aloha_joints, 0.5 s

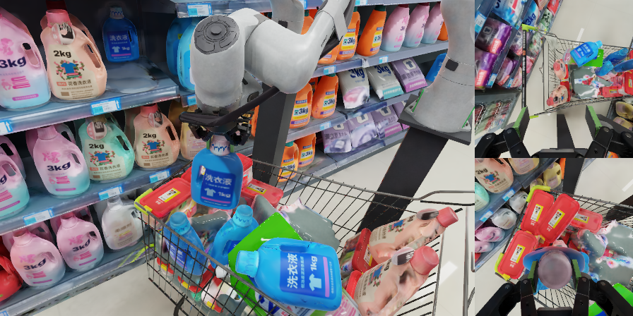R joints 54 58 -48 -93 34 105 149, 548 -157 1016, -39 -21 -90, -44 90 -1, 53. L joints 5 -62 7 -160 1 125 9, 349 342 1405, 48 0 -88, 2 -100 2, 88. Camera 1058 193 1454, -68 -40 -61, -56 83 8
[0.095, -1.091, 0.117, -2.793, 0.019, 2.189, 0.153, 1.00, 0.940, 1.007, -0.842, -1.617, 0.599, 1.840, 2.602, 0.60]

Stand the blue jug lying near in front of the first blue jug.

[0.095, -1.091, 0.117, -2.793, 0.019, 2.189, 0.153, 1.00, 1.017, 0.835, -0.973, -1.778, 0.418, 1.762, 2.445, 0.14]
